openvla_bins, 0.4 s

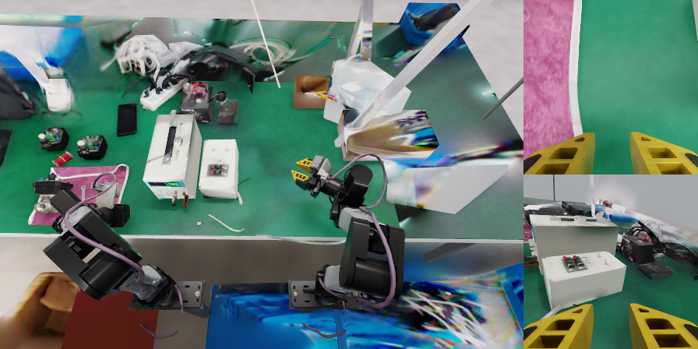R 105 -16 827, -85 -44 29, 51 -82 26, 24. L -457 117 902, 1 -8 100, 100 -1 -1, 24. Camera 895, 2 -51 -86

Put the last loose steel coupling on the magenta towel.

128 128 128 128 128 128 64 199 147 118 134 132 135 68
